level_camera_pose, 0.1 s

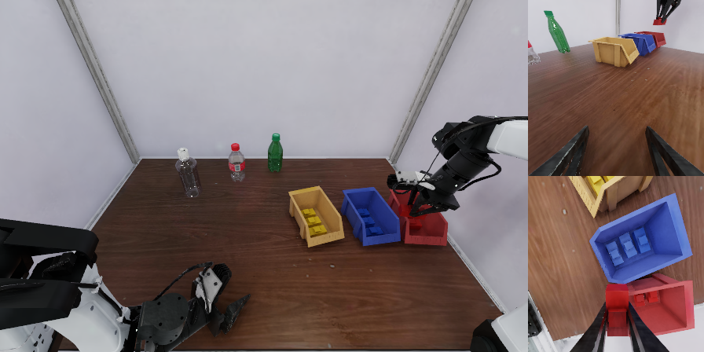R 394 438 394, -25 97 7, 25 -1 97, 25. L -66 535 239, 70 30 65, 68 0 -73, 72. Camera 575, 0 63 77, 100 0 0
R599609349475597507525499597025 L484634310570530565568500427072

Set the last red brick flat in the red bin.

R604609349472596503513501599000
